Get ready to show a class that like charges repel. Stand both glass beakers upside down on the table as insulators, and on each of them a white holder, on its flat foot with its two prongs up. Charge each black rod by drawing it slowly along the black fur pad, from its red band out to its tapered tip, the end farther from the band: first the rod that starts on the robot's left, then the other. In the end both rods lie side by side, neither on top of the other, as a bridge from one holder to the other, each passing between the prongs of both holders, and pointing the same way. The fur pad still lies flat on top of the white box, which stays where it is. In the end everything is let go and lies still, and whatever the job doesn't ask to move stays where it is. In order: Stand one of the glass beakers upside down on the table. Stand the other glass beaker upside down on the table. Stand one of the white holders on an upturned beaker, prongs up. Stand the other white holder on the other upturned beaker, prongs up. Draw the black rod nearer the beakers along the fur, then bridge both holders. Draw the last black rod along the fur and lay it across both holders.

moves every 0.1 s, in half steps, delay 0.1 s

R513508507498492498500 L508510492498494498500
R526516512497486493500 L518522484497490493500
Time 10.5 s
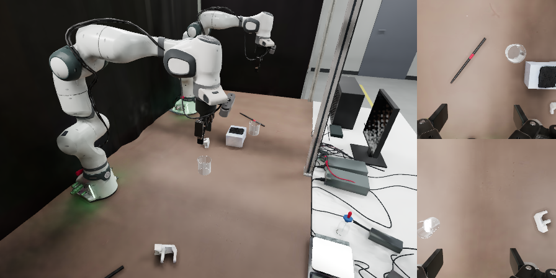C531 R497618435495600508470506405088e385551463 L583611651492600504470502405089e483552704

R557538529495466485500 L537550463495476485500
R582560545495448478500 L550576444495464476500
R593588570495424468500 L548610423495448468500
R593608589496408462500 L543634411499438461500
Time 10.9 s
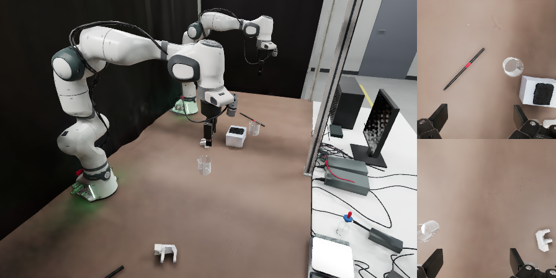C531 R507624439504600505493505400088e387552463 L591620644502600500487500401089e484552703

R573620601504398458500 L523646409504432456500
R551622608510394457500 L507650407507430452500
R528616603518396457500 L495640415509432453500
R509574568513430470500 L493594441506452466500
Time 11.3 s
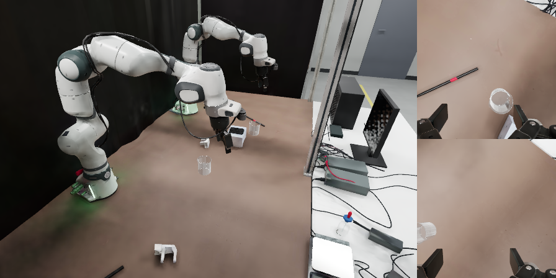C531 R518642454519597514542505409088e389553464 L594641632521597507520503402089e486553699

R504570564515432471500 L494590443507452469500
R504570573521426472500 L496590444512448466500
R504556563517440477500 L502564457510460474500
R503572568522432476500 L494580443513458472500
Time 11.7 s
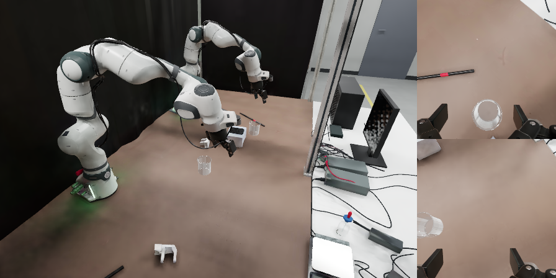C531 R518655466522591534577505436088e393554464 L590659622534592521548502412089e490558691

R496588581530420476500 L490584444517452471500
R484604597538404476500 L483594441522444468500
R463610600543402483500 L469594438523450470500
R453602598546404488500 L462588442524456475500
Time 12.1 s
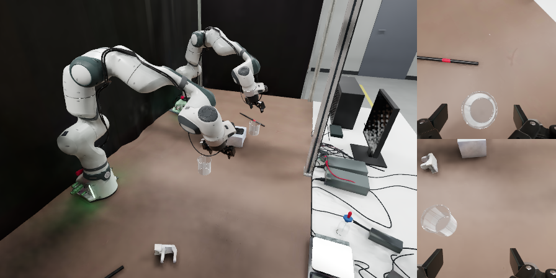C531 R514668477514584552596503471088e400557462 L584672617538586536567501426089e495564681

R450580585541420493500 L473574457519464480500
R450562575538434496500 L486562472517472481500
R458546560530452496500 L509544488511482486500
R462538551523462497500 L521534499507490489500
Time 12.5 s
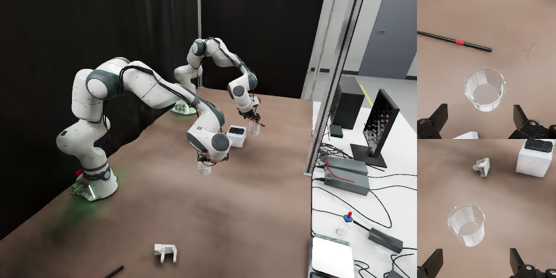C531 R503685491487572569599502516088e413566457 L576687610536578551580502440089e498576667

R475530537515476497500 L526518502504494491500
R486526527509484498500 L526506504504498493500
R494518517506490499500 L521496499502500492500
R500512510504494499500 L518492494501500494500
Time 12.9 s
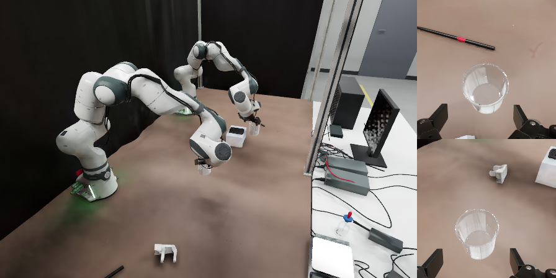C531 R499690496481568571597501525088e417570456 L577691612535577553582502442089e500579665

R505504505 L516490493501500494500
R507500504 L514492493501500494500
R508496502 L514492493501500494500
R508496502 L513492495501500494500
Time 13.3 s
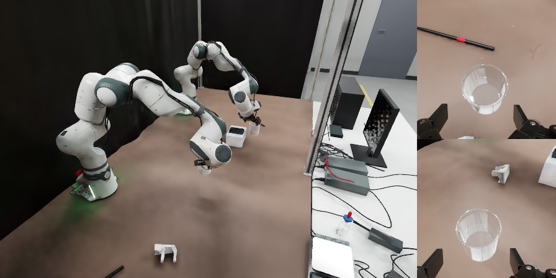C531 R498692496480567571597501525088e418571455 L578691612536577553582502442089e500580665

R508496502 L512494494
R508496502 L507496495
R506498501 L503498497
hold
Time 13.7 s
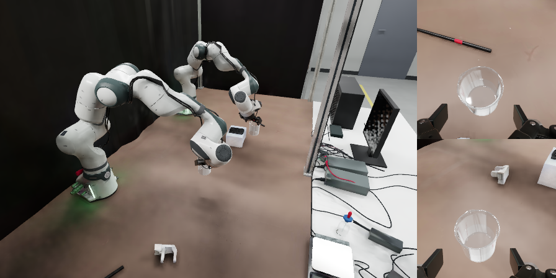C531 R499691497481567571597500526088e418571455 L579690611537576553582500442089e500580664

hold
hold
hold
hold
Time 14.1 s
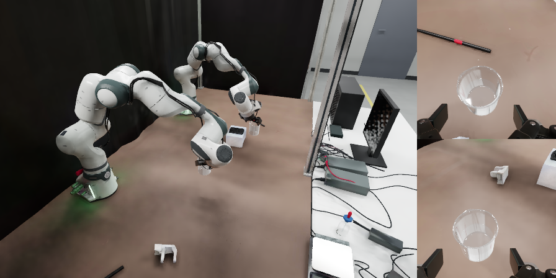C531 R500692496481567572596500526088e419571455 L579690611538576554582500442089e500581664

R498496502
R498496502
hold
hold
hold
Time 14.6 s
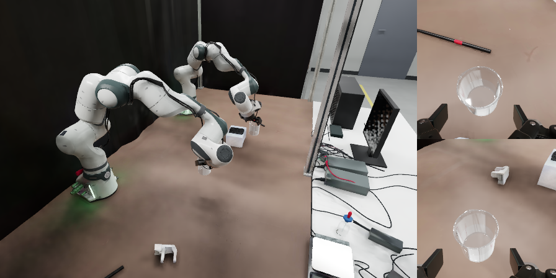C531 R499691497480567572596500527088e419572455 L579690611538576554582500442089e500581664

R494510507 L502512509
R493520515 L505522513
R488538526 L509540523
R484552535 L514556530
R482560541 L515562532
R484558544 L515562534
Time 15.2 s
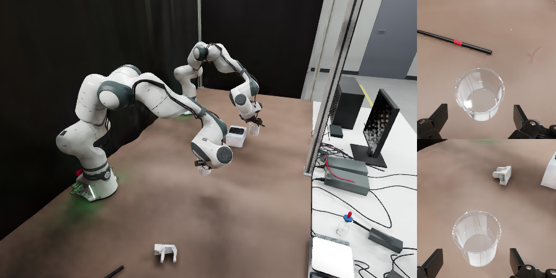C531 R498696500478566572596501528088e421573455 L581695614538575555582501443089e501582663

R486550542 L513552532
R491540539498504498500 L514544528
R494530536499506496500 L511534523
R497526532499506496500 L510530521
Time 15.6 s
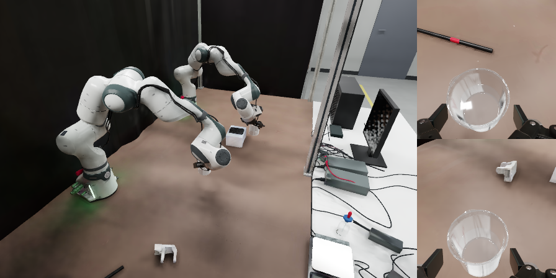C531 R496701505477566571596502530088e423575455 L583701618537574555582501443089e503584663

R496522528499508496500 L506526518
R497520524499508496500 L505524515
R497516520499508496500 L501520513
R498514518501506496500 L500518510
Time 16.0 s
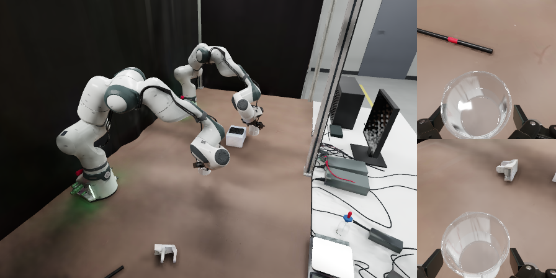C531 R495704508477567571596501529088e424576456 L585704620537574555582501443089e504585663

R499512514500506498500 L498514508
R499512512500508498500 L499512506
R502510511500508498500 L499512506
R502510511501508496500 L499510506
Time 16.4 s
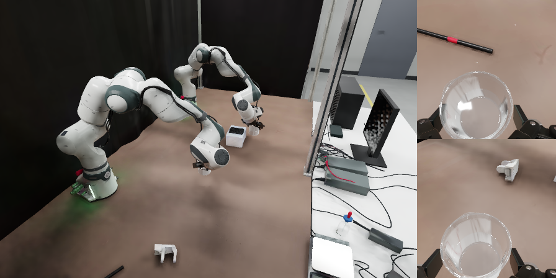C531 R495704508477567571595502530088e424576456 L585704620538575555582501443089e504585663

R502508511499508496500 L497508505
R502508511499508496500 L497504505
R498508508498504498460 L495498503498502500460
R497504505498502500460 L496494501498502500460
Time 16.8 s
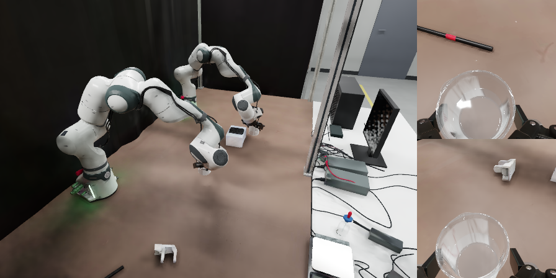C531 R495705509479567572596500527087e424576457 L586706621538576554582501442088e505585664

R498500500498502500460 L494492499500500500460
R499498496498502500460 L494492501500500500460
R499498494498500500460 L496492499500500500460
R497498495498500500460 L498492502500500500460
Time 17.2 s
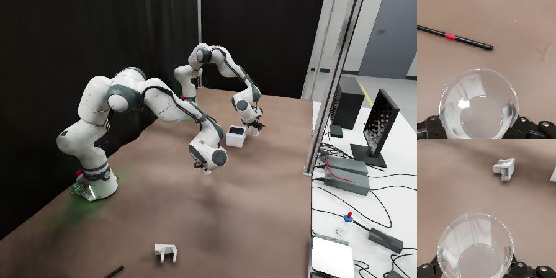C531 R495706510480567572596500526076e424576457 L585706621538576553581500442074e505584664

R497498495 L500492502
R497498495 L502494502
R497498495 L502496500
R497498497
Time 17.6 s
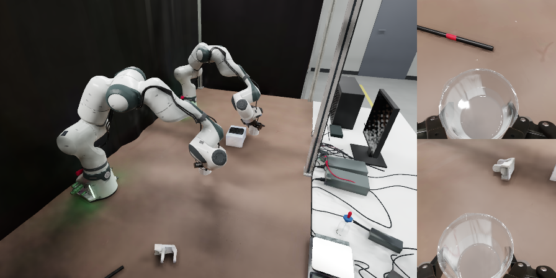C531 R495706510480567572596500526076e424576458 L585706621538576553581500442074e505584664

hold
hold
hold
hold
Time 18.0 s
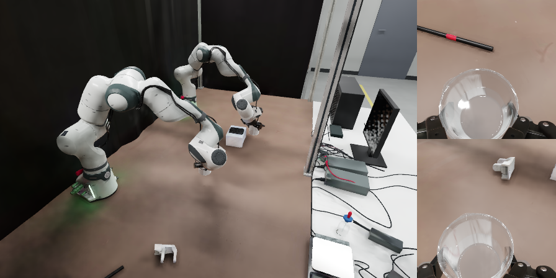C531 R495706509481567571597500526076e423575458 L585705621538576553581500442074e505583665

R500484502 L500484500
R500470500 L500470500
R510436490486498497490 L501454488485500513490
R521404480475496492490 L500444475469500526490
R535386473453494489490 L499450467450500540490
R542378469438494486490 L504458464440500548490
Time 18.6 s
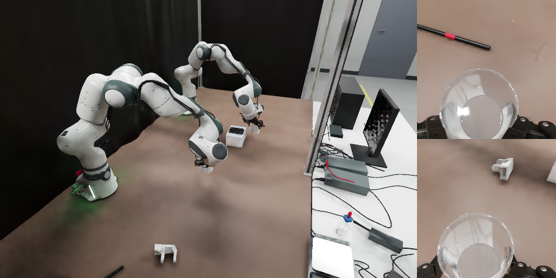C531 R497699507482572567596499528076e420571460 L585700618534582547582499442074e505580668

R548388478426494481490 L508464465435500549490
R548402486425494479490 L508470463433502550490
R550420495425494477490 L508472455432502548490
R552432496428494475490 L510470449432502548490
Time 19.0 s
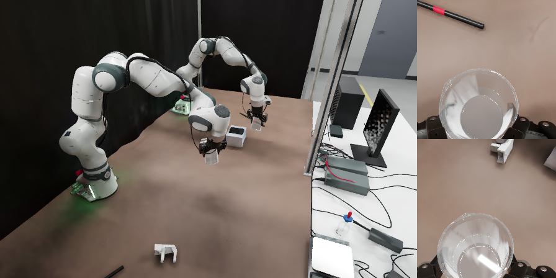C531 R505681504489595530594500534076e408561470 L587693612508599513582501442074e510574682

R558444497428496475490 L512470445430502548490
R564446496428496473490 L515470442430500548490
R570460500429496471490 L525480436428500547490
R573472504429496469490 L534494430428500547490
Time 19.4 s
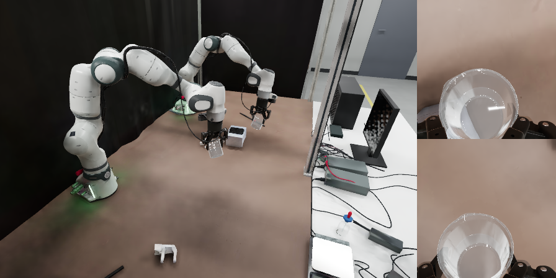C531 R510673505503600492592500539076e403559477 L587688608485597481581501442074e516575693

R568508507432498472490 L538518433432500546490
R569542514434500473490 L540536433437498543490
R566578515446502477490 L541548438444498537490
R564600517455502481490 L538554441452498532490
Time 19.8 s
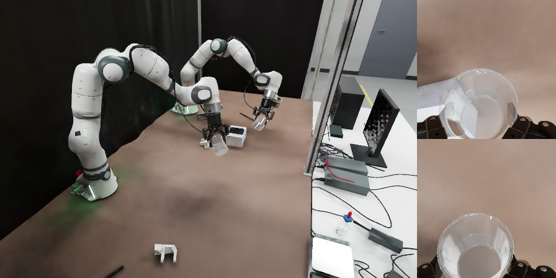C531 R515675508518591462590500543076e406562485 L590691604466584457581502441074e526585700

R558604513464502486490 L535550446459496526490
R558594507468502487490 L532546452464496523490
R554578506473504486490 L526534459472496516490
R552566506474504486490 L522524466477496511490
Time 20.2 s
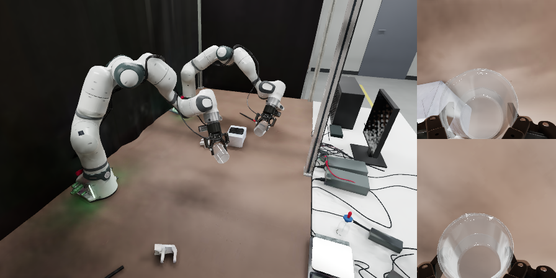C531 R517690511522585451590502544076e413569492 L592699601459575448580502441074e533596702

R546554504478504487490 L519514471482496508490
R543548502482504488490 L516508475484498507490
R540536497486504489490 L516506477487498505490
R536528494488504491490 L513506478487498505490
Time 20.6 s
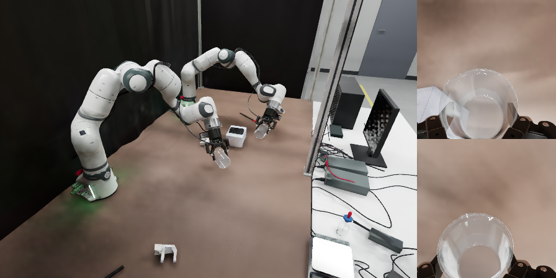C531 R519699513525581446590502544076e418576497 L593703600458573446580502441074e535601702

R537518492490504491490 L513510478487496505490
R534514493492504492490 L511514478487496505490
R534512493492504492490 L513516478487496505490
R532514495492502492490 L514518476487496505490
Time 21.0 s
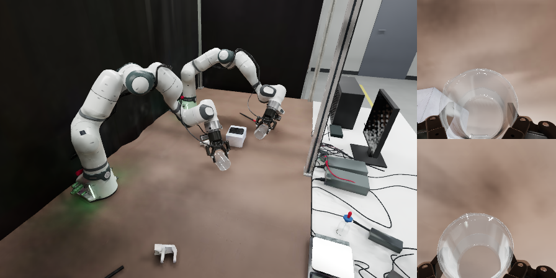C531 R519703513524580445590503544076e420578498 L592704600458572445580502440074e535602702

R532516495492502492490 L516516477487496503490
R532518495492502490490 L517514477489496504490
R534518495492504490490 L519510478489496504490
R533518497494504490490 L519508478489496504490
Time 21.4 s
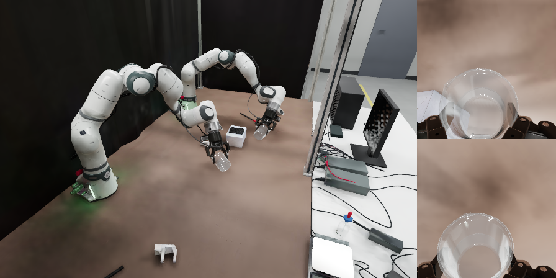C531 R519704512525579444590503544076e420579499 L592706600457572445580502440074e535603702

R533516497494502492490 L517506477489496504514
R533514497494502492490 L516506477489496504514
R533512497494502490490 L513506478489496504514
R533510497494502490490 L513508480491496502508
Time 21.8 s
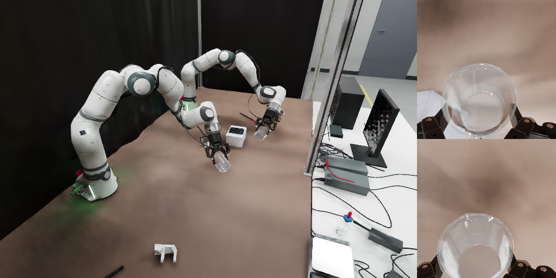C531 R519705512524579444590503543076e421580499 L593705599457571444581502441084e536604701

R533508497494502490514 L511510488494498501500
R533508497494502490512 L508508494
R533506497494502490512 L504504499
R529508498495502493509
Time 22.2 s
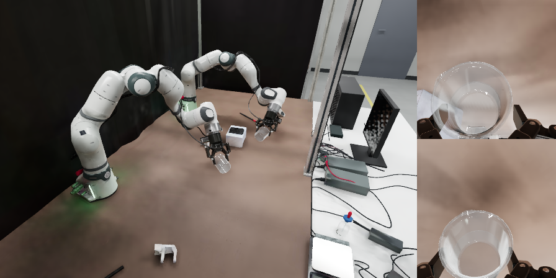C531 R521705512526578443590501543088e422581499 L594707597457568440581500442088e536606701

R518510500
R508508500 L499498504
R500504498 L499498504
L499498504
